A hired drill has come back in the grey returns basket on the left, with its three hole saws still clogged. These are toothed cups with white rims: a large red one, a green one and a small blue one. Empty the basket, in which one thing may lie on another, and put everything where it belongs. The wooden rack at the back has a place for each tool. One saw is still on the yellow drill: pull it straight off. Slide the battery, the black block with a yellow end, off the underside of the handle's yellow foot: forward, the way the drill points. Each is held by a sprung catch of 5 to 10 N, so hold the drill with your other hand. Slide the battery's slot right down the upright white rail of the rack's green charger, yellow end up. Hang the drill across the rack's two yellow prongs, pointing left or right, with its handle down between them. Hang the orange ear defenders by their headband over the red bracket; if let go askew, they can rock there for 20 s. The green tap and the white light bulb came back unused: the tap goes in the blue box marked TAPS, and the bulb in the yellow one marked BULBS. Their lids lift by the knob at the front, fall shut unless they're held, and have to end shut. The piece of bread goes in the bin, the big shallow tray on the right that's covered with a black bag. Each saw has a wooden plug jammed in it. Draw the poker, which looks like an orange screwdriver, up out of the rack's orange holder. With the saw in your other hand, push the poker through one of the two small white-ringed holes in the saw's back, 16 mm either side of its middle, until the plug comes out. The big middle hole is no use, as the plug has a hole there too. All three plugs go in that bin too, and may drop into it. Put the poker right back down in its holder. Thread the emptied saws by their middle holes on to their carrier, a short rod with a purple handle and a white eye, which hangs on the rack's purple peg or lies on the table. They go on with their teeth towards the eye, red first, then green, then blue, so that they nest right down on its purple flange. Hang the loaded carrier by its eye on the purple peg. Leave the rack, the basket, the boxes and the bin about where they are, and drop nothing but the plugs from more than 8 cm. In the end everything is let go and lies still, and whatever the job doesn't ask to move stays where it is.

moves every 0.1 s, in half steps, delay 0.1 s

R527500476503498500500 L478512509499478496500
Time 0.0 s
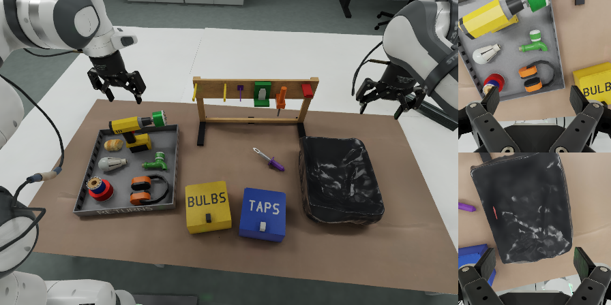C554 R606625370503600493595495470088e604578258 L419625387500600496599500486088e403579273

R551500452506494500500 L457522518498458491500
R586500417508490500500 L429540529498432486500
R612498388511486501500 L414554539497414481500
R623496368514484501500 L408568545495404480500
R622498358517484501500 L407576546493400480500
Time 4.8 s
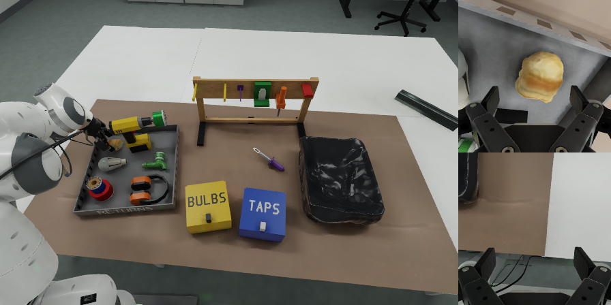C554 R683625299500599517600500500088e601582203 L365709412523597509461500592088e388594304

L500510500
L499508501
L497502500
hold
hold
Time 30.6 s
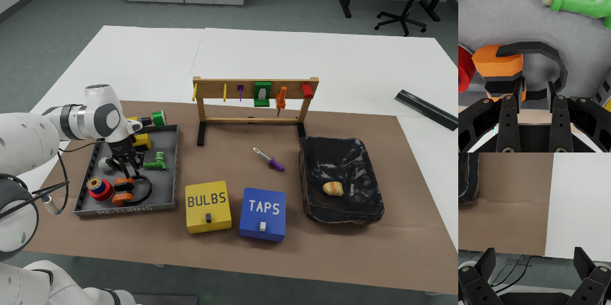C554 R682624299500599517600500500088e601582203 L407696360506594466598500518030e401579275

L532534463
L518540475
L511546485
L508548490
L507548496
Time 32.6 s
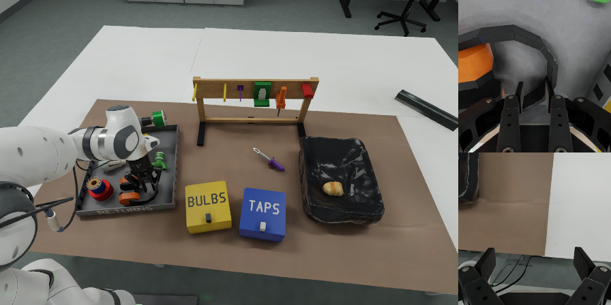C554 R682624299500599517600500500088e601582203 L421708354507595469598499518031e403579275

L520514517496494501500
L506498516496494501500
L499482517496494501500
L488460522496494501500
L479440524494496503500
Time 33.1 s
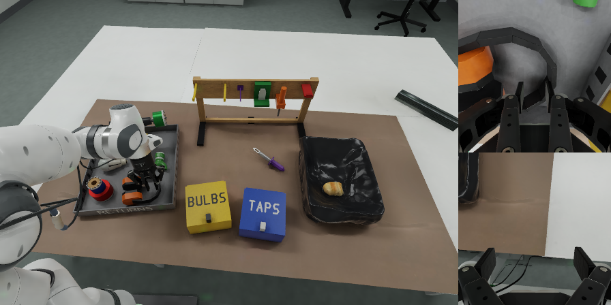C554 R682624299500599517600500500088e601582203 L422707356507595468598499518031e403579276

L459438529494496503540
L440442532497496503540
L425450533497496503540
L416456532499498501540
L416460532497502500530
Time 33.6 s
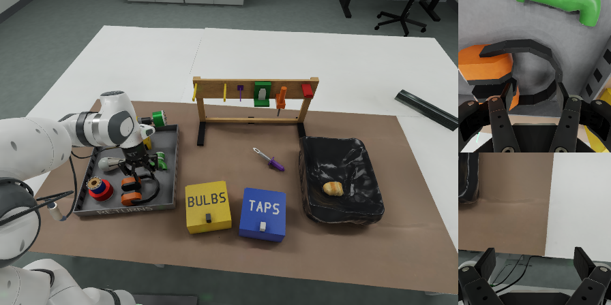C554 R682624299500599517600500500088e601582203 L413698361507595468598500521070e402579276

L419464533497504500517
L429470529496504501505
L439478528496504501500
L456488520494504503500
L471496515494504505500
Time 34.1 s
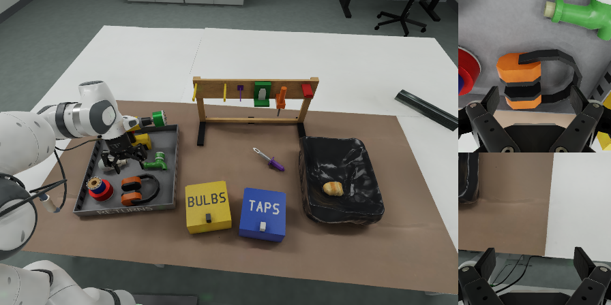C554 R682624299500599517600500500088e601582203 L403692365509595469598498521088e400579276

L481502512494504505500
L482504510494504505500
L484504509494504505500
L484504509494504505500
L485504511494504503500
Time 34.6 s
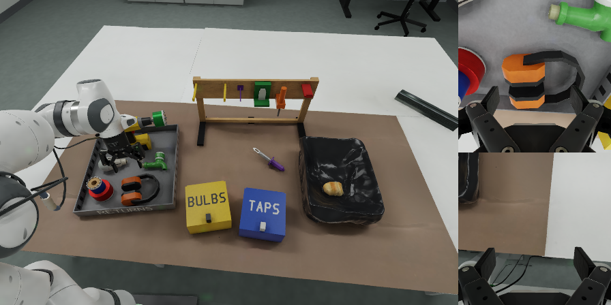C554 R682624299500599517600500500088e601582203 L402692366508595468598499521088e401580277

L488504508
L491502505
hold
hold
L506496497
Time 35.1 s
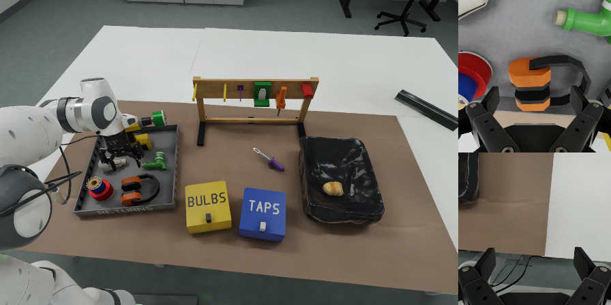C554 R682624299500599517600500500088e601582203 L400693367505594466598501519088e403581280

L506496497
L507496496
L507496496
L507496496
L507496496
L504496496
L504496496
L502496496
L502498496
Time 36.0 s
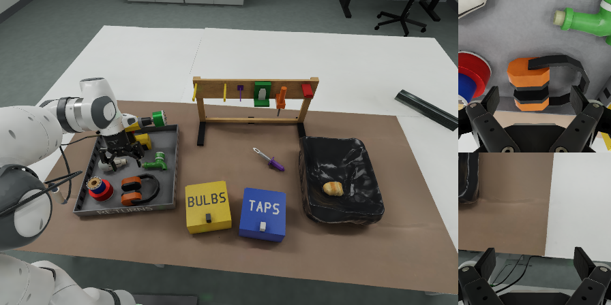C554 R682624299500599517600500500088e601582203 L400693367506594466598501519088e403581280

L502498496
L502500496
L502500496
L502502496
L500502497
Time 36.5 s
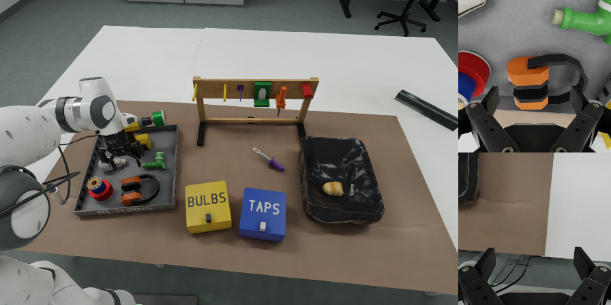C554 R682624299500599517600500500088e601582203 L400692367507594466598500519088e402580280

hold
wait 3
L496504496501496501500
L492508491501492501500
L491520484501490501500
L491530481501486501500
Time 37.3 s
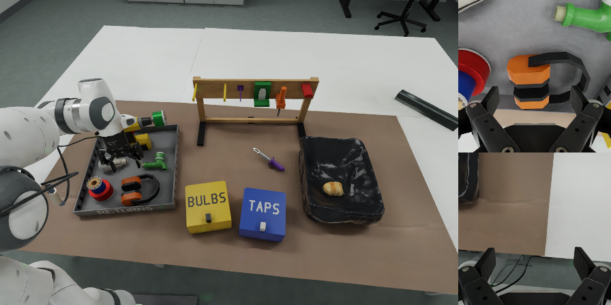C554 R682624299500599517600500500088e601582203 L400693365508594466598500520088e402580279

L497552476503488503500
L503572473503490503500
L508574476503492503500
L510568478501494501500
L508550488501494504500
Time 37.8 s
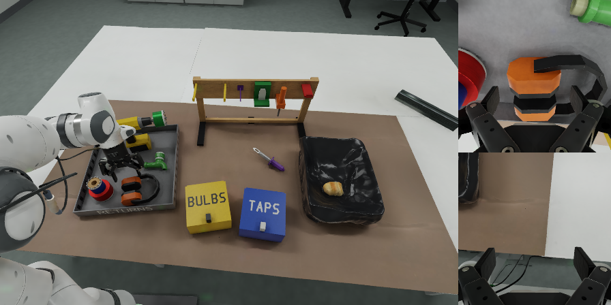C554 R682624299500599517600500500088e601582203 L399704360510594467597499524088e401580279

L507538496
L507524505
L505516509
L505512512
L504512513
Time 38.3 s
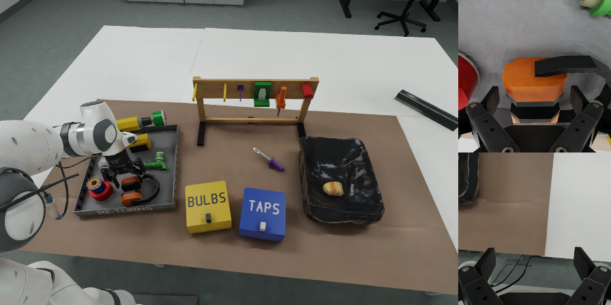C554 R682624299500599517600500500088e601582203 L400708358510594467597498524088e401580279

L502510511
L501510507
L498510507
L497508506
L497504506
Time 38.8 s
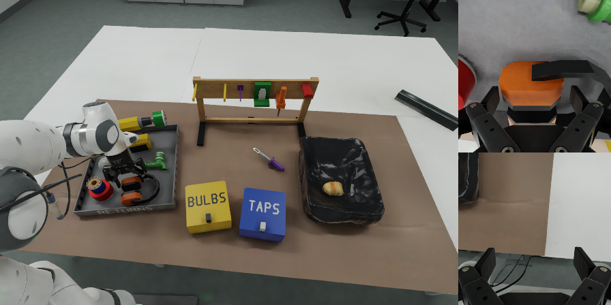C554 R682624299500599517600500500088e601582203 L400709359509594468597500526088e402580279

L498500504
L500496506
L498494504
L500496503
hold
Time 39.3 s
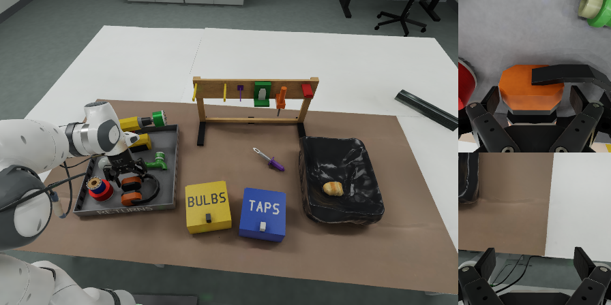C554 R682624299500599517600500500088e601582203 L400709360508594468597501526088e403581280

hold
L499498496
L499498496
L499498496
hold
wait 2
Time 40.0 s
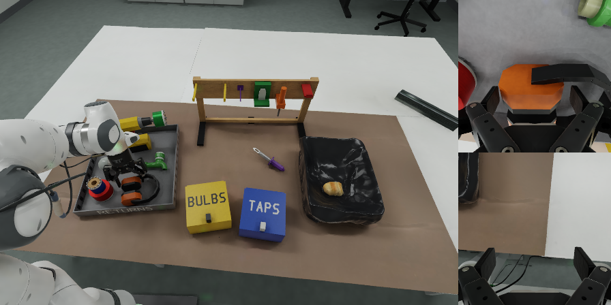C554 R682624299500599517600500500088e601582203 L400709359508594467597501526088e403581280

hold
L500500500500502500460
L500500500500502500460
L500500500500502500460
L500500500500502500460
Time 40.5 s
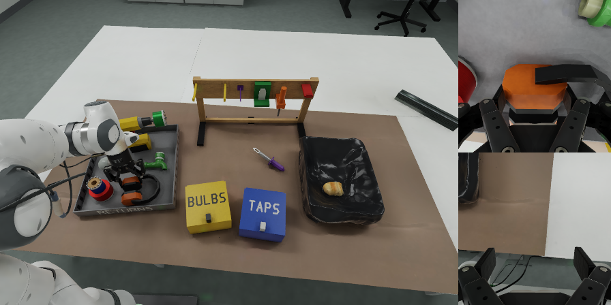C554 R682624299500599517600500500088e601582203 L400709359508594467597501526071e403581280

L500500500500502500460
L500500500500502500460
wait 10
L497480500
L497460500
L497418500
L500378500
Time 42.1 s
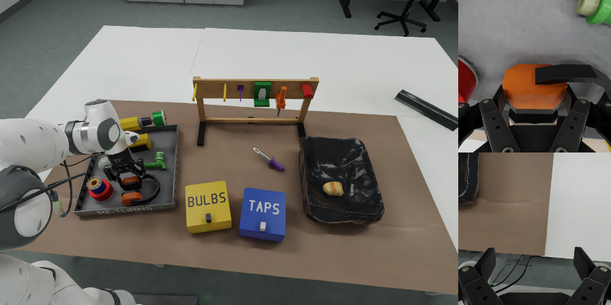C554 R683624299500599517600500500088e601582203 L400707360507594466597502524071e402580279

L515358502506508503490
L532350503508516506490
L566372511511540515490
L591398518513560523490
L613424527514578530490
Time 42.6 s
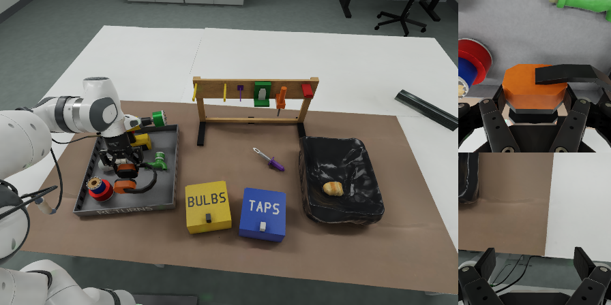C554 R683624299500599517600500500088e601582203 L406685363495594467600507504071e401579273

L624440533512590535490
L623448538508596536490
L618452544504598540490
L612456553499598541490
L612458558496598544490
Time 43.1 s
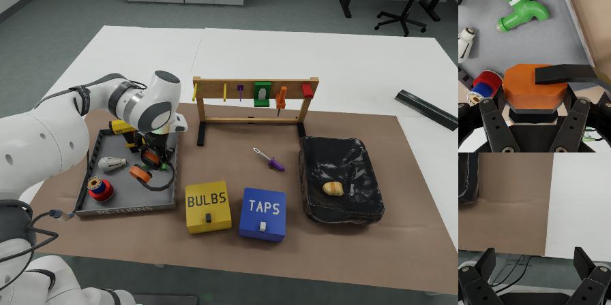C554 R683624299500599517600500500088e601582203 L431676368458590488579530446071e409579273

L614460561492598545490
L617460561489596548490
L619460560488594549490
L620460562487594552490
L621462560484592554490
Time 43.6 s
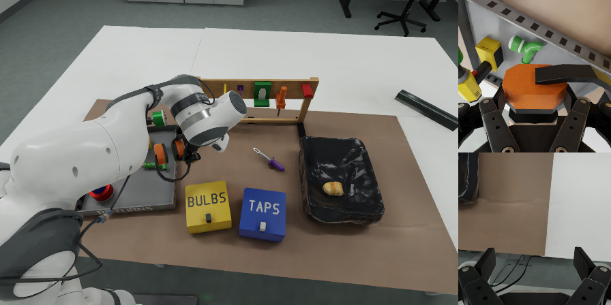C554 R683624299500599517600500500088e601582203 L455671377435573519519539410071e424584278

L622462557484590557490
L622464557484588560490
L624464557484586560490e554532518
L626468556484584563490e549532518
L626470556482582564490
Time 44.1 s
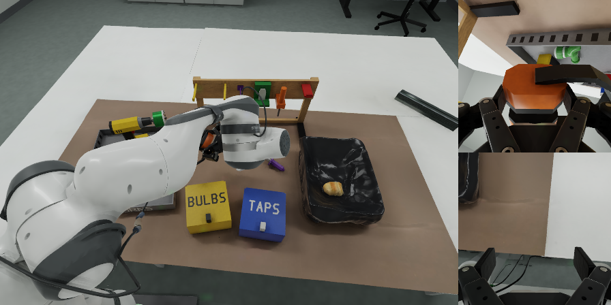C554 R683624299500599517600500500088e601582203 L479668385432550553451522416071e437590280

L624474557484580569490
L627478560485578570490
L633482561486578572490
L637484557488576573490
L640486554492576575490
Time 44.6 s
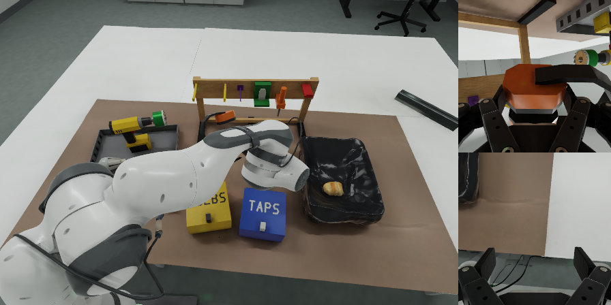C554 R683624299500599517600500500088e601582203 L503667395448529581414480453071e445596283

L642486553495574578490
L642490550499572579490
L642492550500568581490
L643494551504566582490
L645494553508566584490
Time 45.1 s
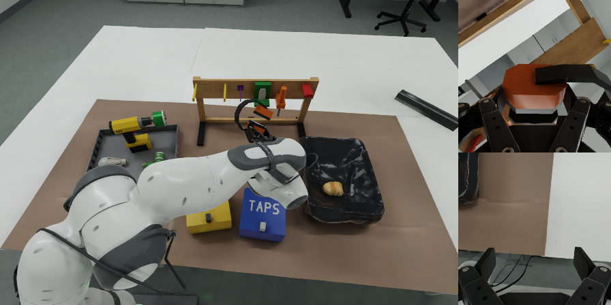C554 R683624299500599517600500500088e601582203 L529668403481512597426433494071e451603286

L647496553514564584490
L647498553517562584490
L646500552523560582490
L643502551526558579490
L624500548522548566490
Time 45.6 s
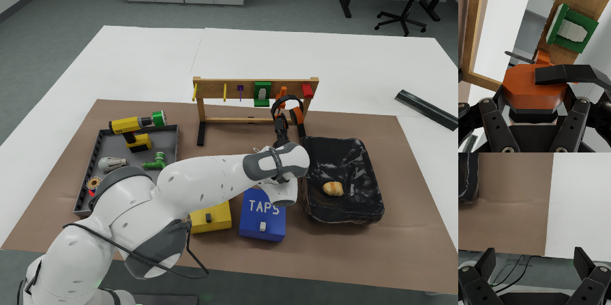C554 R683624299500599517600500500088e601582203 L555671411519501598476403506071e457612291

L604498544520540555490
L568492533512526532490
L537486526506514516490
L516482518501506504490
L506480513
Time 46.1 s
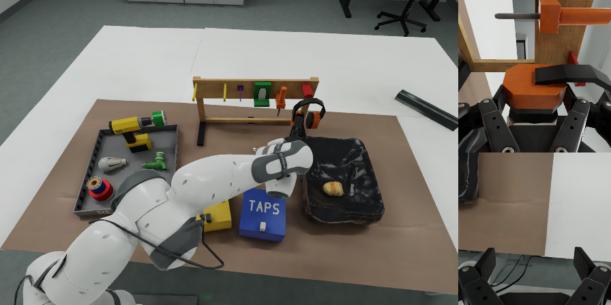C554 R683624299500599517600500500088e601582203 L568673415534500594501400499071e461621295

L501480513
L498482513
L497484511
L495490507
L497494503
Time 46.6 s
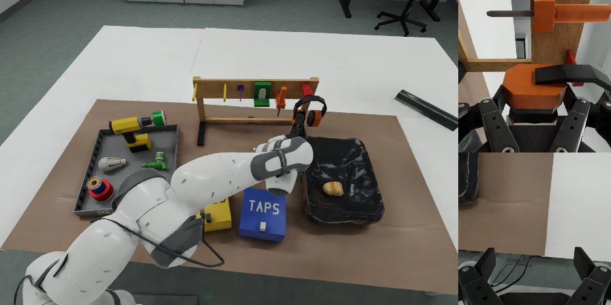C554 R683624299500599517600500500088e601582203 L568671417535500594500400500071e461621296

L500498497
L500498494
L500498494
L499498496
L496498498
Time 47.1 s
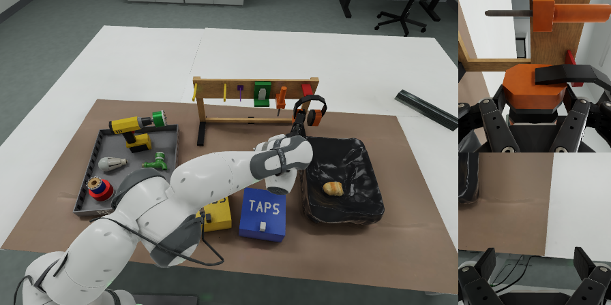C554 R683624299500599517600500500088e601582203 L568671417536500593500400500071e461621296

L496498498
L494498500
L496498498
L496498498
L497498497
hold
L496502498
L496502498
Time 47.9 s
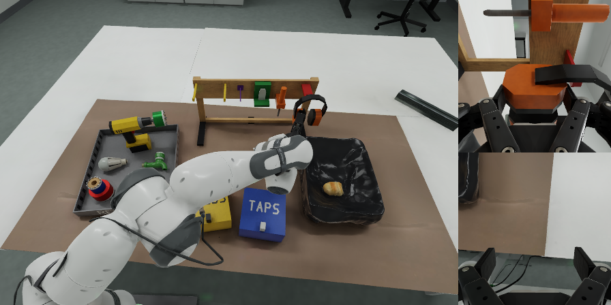C554 R683624299500599517600500500088e601582203 L568670417536500593500400500071e461621296

L496502498
hold
hold
hold
hold
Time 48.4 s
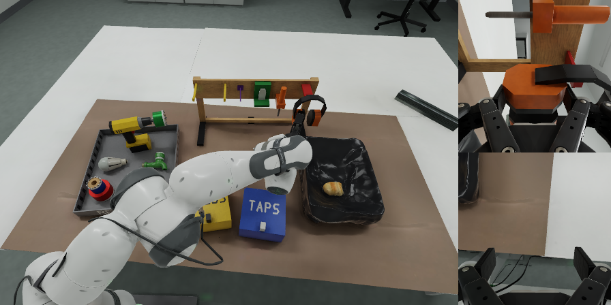C554 R683624299500599517600500500088e601582203 L568671417536501593500400501071e460621296

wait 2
L502500517
L502500536
L504500561
L508500581503498500490
L515506591
L522516593
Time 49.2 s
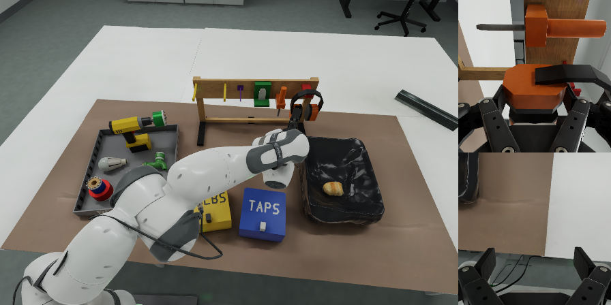C554 R683624299500599517600500500088e601583202 L565668424534499594498400500071e460624299

R471500489500480494464 L527528575
R442498474501460489464 L528536558
R399500456501438483465 L529540536
R364502439501424483479 L527542521
R341504431501424483493 L523538511
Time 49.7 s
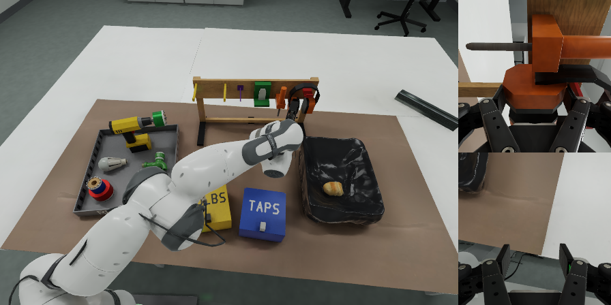C554 R673623297502599516597494522052e600587195 L566672434534499594499400499071e460635306

R332506430501426486500 L519532510
R328510437499436490500 L515522508
R327514443498442491500 L514516509
R324516454496450496500 L514512509
R318518462496456501500 L512512508
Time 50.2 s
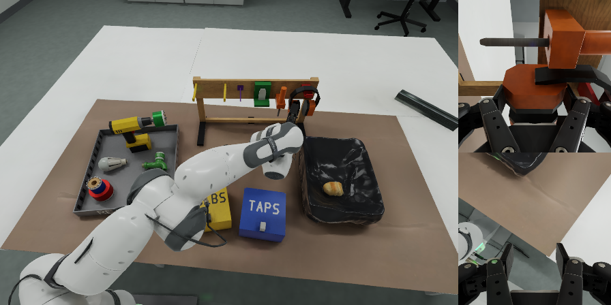C554 R642622286504599516582488557052e596602177 L567674434534498594499400499071e461638306

R316520469495462507500 L512514508499498501517
R317522473495468510500 L512516508499498501517
R314528479495474512500 L512510508500500503517
R313532483494478514500 L512496508503500500512
R315538489495480515500 L505488490
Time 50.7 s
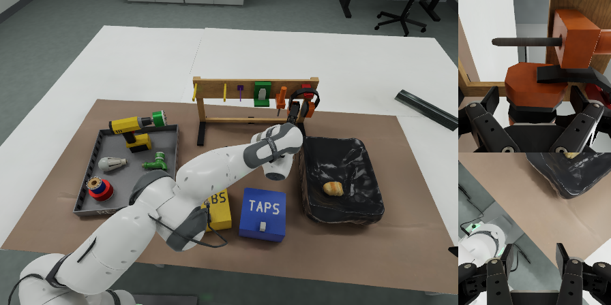C554 R608624283498599514569491572052e597611169 L567678435533500594500400500088e461640306

R318542492493480517500 L497486470
R324552499495480518500 L485486441
R328558509496480520500 L471482413
R333568524499478520500 L455466390
R337576531500478521500 L440452374499500499500
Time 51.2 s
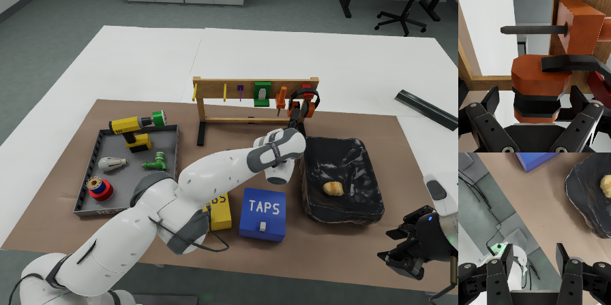C554 R576632283488599512559498580052e600612168 L568679428533499594501400498088e461635303

R346588542499476523500 L400454377485490495485
R354598550499472523500 L363462384472478493485
R367608561497468521500 L317484404457462488486
R376616569497464521500 L286502418445452487500
R386626576497460521500 L272514423441448486500
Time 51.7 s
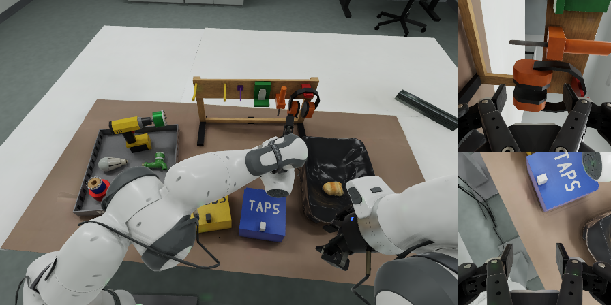C554 R551649292476596514546499589052e604607172 L552675414519515597494401516073e456612292

R394632582497456521500 L272518423439448483500
R405634583499456520500 L273522422440450478500
R414636583500456518500 L279526419441452473500
R427618571499462517500 L282528416444454467500
R437600559496468514500 L285528414447456465500
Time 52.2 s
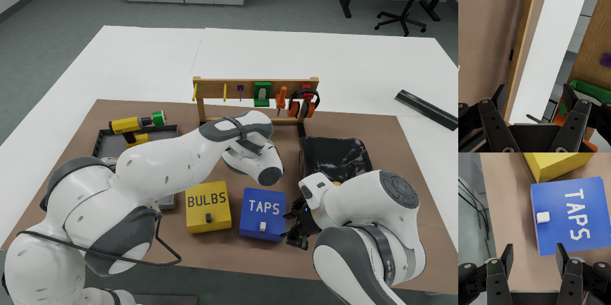C554 R536671307464593511522497597052e604591189 L515680409492550586468417545073e440595287

R456566537495480512500 L286528412451456461500
R466534522495488510500 L289528410456456457500
R474508513497492508500 L292528407460456453500
R478496509497494508500 L293530404464454451500
R481494506498496507500 L296530402469454450500
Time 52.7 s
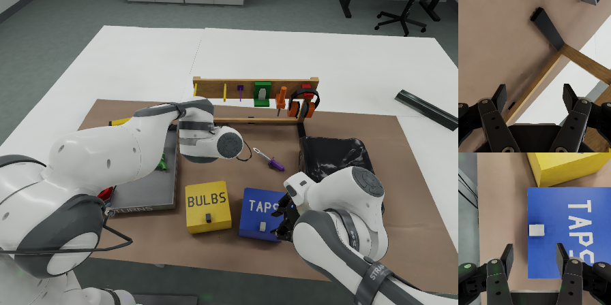C554 R532680311462592507515498599052e603583203 L480685403487574566432445549073e422585282

R484498506497496508500 L299532399472452448500
R488502505497498506500 L304532396476452446500
R491504505 L307534394480452445500
R497504506 L317534393486452448500
R498502507 L329536390489452448500
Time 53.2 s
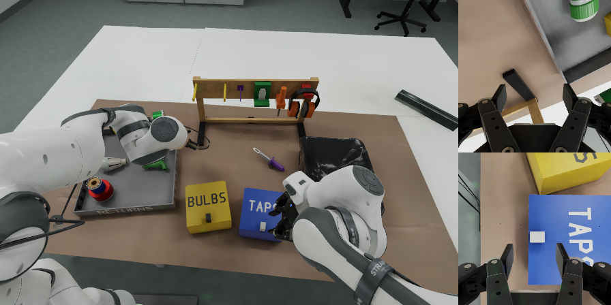C554 R530679311459591506513499599052e602582204 L442689398495584554407477527073e406579274

R501502504 L365532395491458454500
R504500504 L398530401492464461500
R506500503 L451524412493478474500e458492438
R504498502 L488518424492490483500
L512514433493498490500
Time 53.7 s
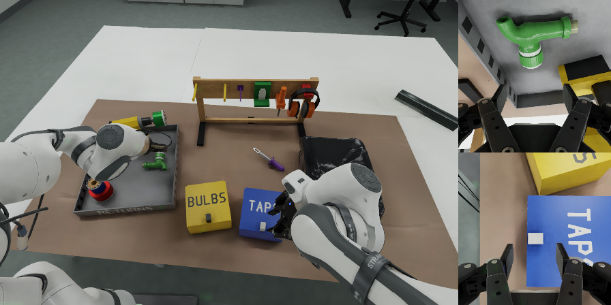C554 R530680312459591506514500599052e602582205 L419692392500585552400497506073e397578268

L520512439493500493500
L519512440495502494500
L516512440495502494500
L511510444495500494500
L507506454496500496500
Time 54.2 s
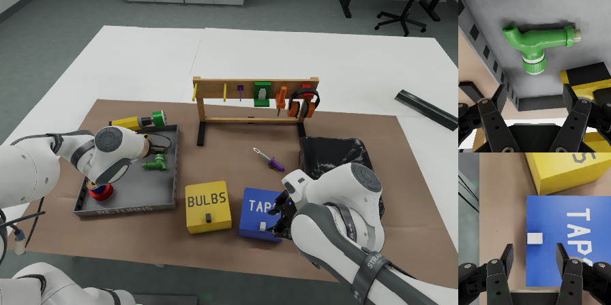C554 R530680312459591506514500599052e602582205 L421693388502586551400498507073e396577266

L503504465
L501502480
L499502493
hold
L497504506
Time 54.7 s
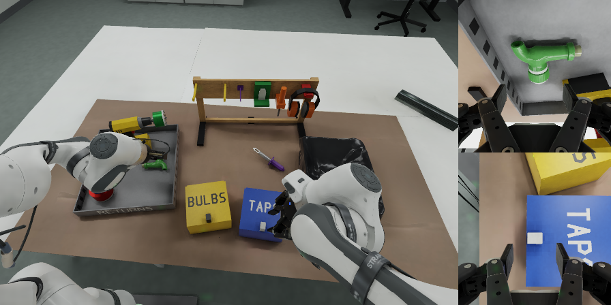C554 R530680312459591506514500599052e601582205 L422693383504586550400501507073e394577262

L498504507
L498502507
L500502508
L500502508
L500500508
L501502507
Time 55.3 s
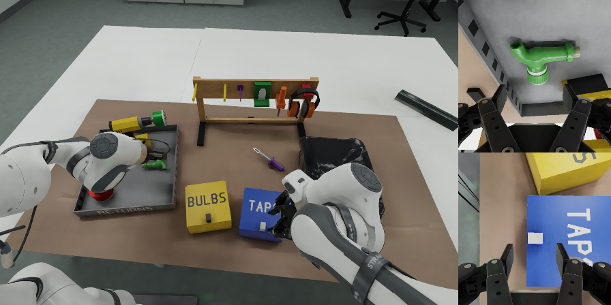C554 R530679312459591506513500599052e602582205 L422693383503587550400500506073e394577262

L501502507
L501504504
L501504504
L501506504
L501506504
L501506504
L501504501
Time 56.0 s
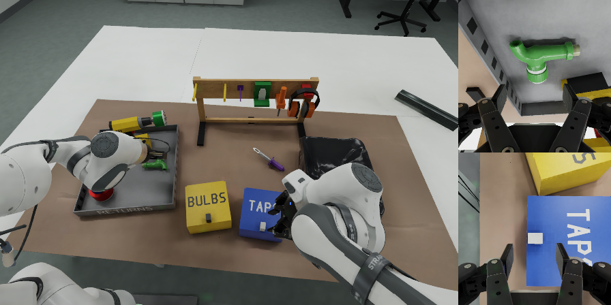C554 R530679312459591506513500599052e602582204 L422694384503587550400500506073e394577262

hold
hold
hold
hold
R492524500 L502518511
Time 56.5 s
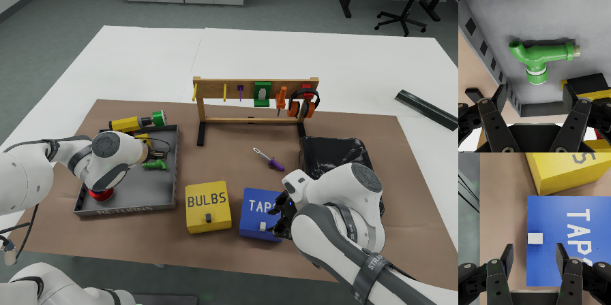C554 R530679312459591506513500599052e601582205 L422694384502587550400499506073e396577264

R482548500 L503538524
R474560504 L502564538
R467568508 L499584552
R467560511 L494586554
R468550510 L493578552
